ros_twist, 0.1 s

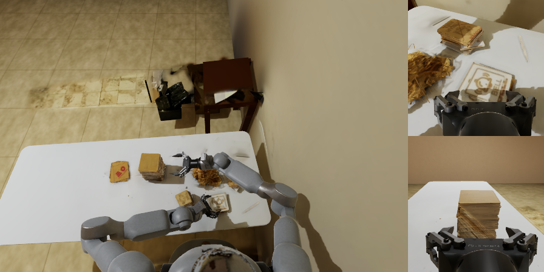R 518 205 131, 9 95 -31, 100 -9 0, 100. L 324 -49 28, 37 -59 -72, -85 -53 0, 92. Camera 75 38 1274, 48 -2 -88, -2 -100 1

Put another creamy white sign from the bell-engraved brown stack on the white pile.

right_twist: {linear: {x: 0.000, y: 0.000, z: 0.000}, angular: {x: 0.00, y: 0.00, z: 0.00}}
right_gripper: {position: 0.102}
left_twist: {linear: {x: 0.002, y: -0.010, z: 0.031}, angular: {x: -0.03, y: 0.00, z: 0.04}}
left_gripper: {position: 0.092}
